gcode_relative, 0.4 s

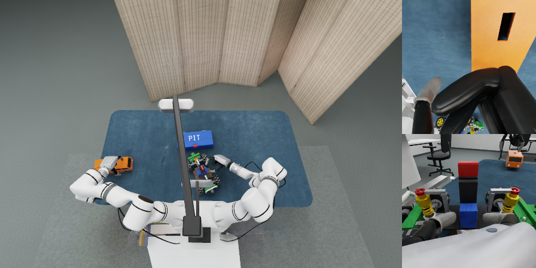R 303 -57 91, -39 87 -32, 91 41 1, 41, tips -2 90 131, -16 125 153, -14 79 81, -30 80 71, -46 83 61. L 311 512 111, 1 -40 -92, 100 6 -1, 89, tips 4 68 142, 16 150 150, 18 80 81, 34 81 71, 54 79 71. Camera -100 -13 1288, 48 0 -88, -2 -100 -1

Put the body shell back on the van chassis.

T1 G91 G1 X18.6 Y-36.9 Z9.3 A-2.9 B-1.2 C-0.6 S48.2
T2 G91 G1 X16.0 Y45.5 Z-0.8 A5.9 B0.0 C0.6 S95.0
